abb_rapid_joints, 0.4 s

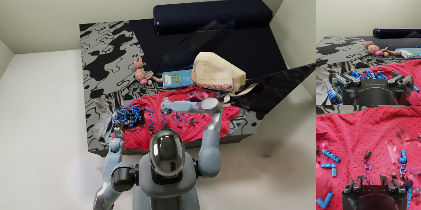R joints 35 69 -93 82 154 -14 50, 591 -73 51, 34 0 -94, 0 -100 0, 45. L joints 74 -61 -31 -114 -30 21 -2, 545 271 157, 95 -15 -26, -16 -99 1, 103. Camera -170 37 1365, 55 -3 -84, -9 -100 -2
T_ROB_R: MoveAbsJ [35.1,69.0,-92.6,82.3,154.1,-14.4,50.0], vmax, fine, tool0;
T_ROB_R: g_MoveTo 45.2;
T_ROB_L: MoveAbsJ [74.4,-60.9,-31.2,-114.3,-30.1,20.9,-2.3], vmax, fine, tool0;
T_ROB_L: g_MoveTo 103.4;

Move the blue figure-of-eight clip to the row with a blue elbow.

T_ROB_R: MoveAbsJ [30.3,70.0,-85.7,78.6,153.6,-13.2,55.9], vmax, fine, tool0;
T_ROB_R: g_MoveTo 45.6;
